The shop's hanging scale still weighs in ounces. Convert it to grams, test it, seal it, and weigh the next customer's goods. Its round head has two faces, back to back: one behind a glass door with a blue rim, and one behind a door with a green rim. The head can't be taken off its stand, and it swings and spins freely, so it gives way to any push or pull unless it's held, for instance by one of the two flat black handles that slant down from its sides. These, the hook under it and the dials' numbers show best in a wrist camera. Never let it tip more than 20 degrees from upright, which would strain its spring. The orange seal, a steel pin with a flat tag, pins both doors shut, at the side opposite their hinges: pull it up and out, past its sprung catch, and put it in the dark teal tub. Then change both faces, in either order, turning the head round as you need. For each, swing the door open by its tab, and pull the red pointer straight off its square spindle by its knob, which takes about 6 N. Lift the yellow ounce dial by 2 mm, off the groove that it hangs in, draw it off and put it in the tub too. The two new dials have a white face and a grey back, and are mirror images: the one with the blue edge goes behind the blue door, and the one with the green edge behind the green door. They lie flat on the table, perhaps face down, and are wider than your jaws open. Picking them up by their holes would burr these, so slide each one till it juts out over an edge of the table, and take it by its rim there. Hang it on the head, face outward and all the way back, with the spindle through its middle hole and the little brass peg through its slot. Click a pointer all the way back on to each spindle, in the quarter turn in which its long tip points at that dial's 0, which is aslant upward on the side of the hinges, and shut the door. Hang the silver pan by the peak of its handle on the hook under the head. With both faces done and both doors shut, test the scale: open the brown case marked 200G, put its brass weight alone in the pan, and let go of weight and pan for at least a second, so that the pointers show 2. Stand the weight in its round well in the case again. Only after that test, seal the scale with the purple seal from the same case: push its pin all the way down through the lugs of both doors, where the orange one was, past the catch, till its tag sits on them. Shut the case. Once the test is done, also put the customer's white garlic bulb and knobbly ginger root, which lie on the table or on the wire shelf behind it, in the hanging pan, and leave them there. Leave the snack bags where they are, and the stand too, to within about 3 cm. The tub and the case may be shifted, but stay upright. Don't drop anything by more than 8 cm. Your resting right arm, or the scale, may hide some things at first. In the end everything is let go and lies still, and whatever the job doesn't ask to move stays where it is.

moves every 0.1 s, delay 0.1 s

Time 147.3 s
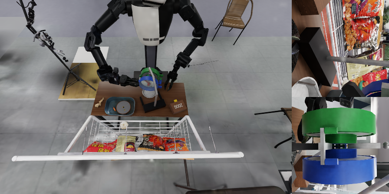C563 R492695381599505484484500401011e401649454 L548717375469529409405495531013e615665496

L523507487503472498500e463525511
L520508485502472499500e455528506
L519509484502473499500
L514511484503477499500
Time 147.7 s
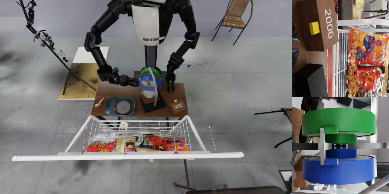C563 R492695381599505484484500401011e401649454 L558721369509533406401498490009e601674498

L510508484502481499500
L506506488501487499500
L503504492500492499500
L502502496500496500500
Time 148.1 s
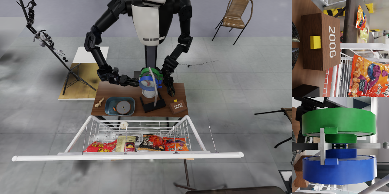C563 R492695381599505484484500401011e401649454 L561724364528534410405500470009e589679493

hold
hold
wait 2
L504502492
L507505485500498500500
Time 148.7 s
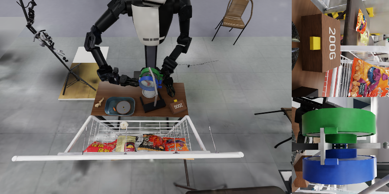C563 R492695381599505484484500401011e401649454 L561725363529534411405500469009e587679491

L510506479
L508507476e500499477
L507501483e506498481
L504495491501500500500
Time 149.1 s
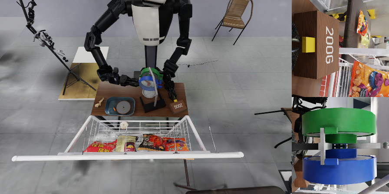C563 R492695381599505484484500401011e401649454 L565727355531534411406499467009e587679485

L501484495504500501500
L502473494505500501500
L504462486504500502500
L506461482505500503500
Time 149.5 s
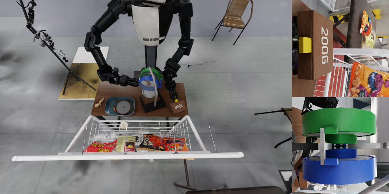C563 R492695381599505484484500401011e401649454 L565720353530543415406501467009e590677480

L509461475506500503500
L511464471506500502500
L513471466506500502500
L513477463506500503500e503485458
